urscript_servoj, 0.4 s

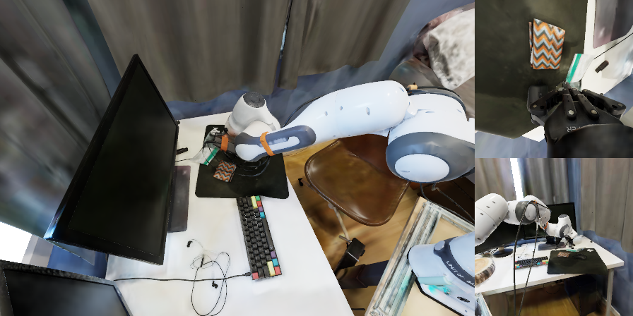R joints 12 56 -2 -73 4 154 66, 826 159 74, 38 9 -92, 77 52 37, 0. Camera 378 518 746, 43 -43 -79, -71 -71 0
servoj([0.2117, 0.9731, -0.0340, -1.2802, 0.0720, 2.6814, 1.1546])
rq_move(255)

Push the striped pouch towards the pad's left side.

servoj([0.2223, 0.9933, -0.0506, -1.2463, 0.0657, 2.6632, 1.1756])
